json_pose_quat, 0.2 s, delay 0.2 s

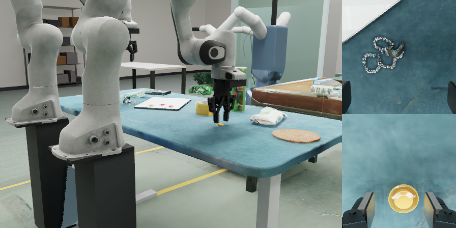R 483 -310 30, 0 1 -100, -100 3 0, 45. L 422 290 227, 0 0 -100, -100 3 0, 85. Camera -483 -1158 326, 63 75 -22, 77 -64 0
{"right": {"position": [0.483, -0.310, 0.030], "rotation": [0.002, -0.697, 0.717, 0.002], "gripper": 0.045}, "left": {"position": [0.422, 0.290, 0.227], "rotation": [0.002, -0.697, 0.717, 0.000], "gripper": 0.085}}

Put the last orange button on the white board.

{"right": {"position": [0.480, -0.310, 0.022], "rotation": [0.002, -0.697, 0.717, 0.003]}, "left": {"rotation": [0.001, -0.698, 0.716, -0.001]}}
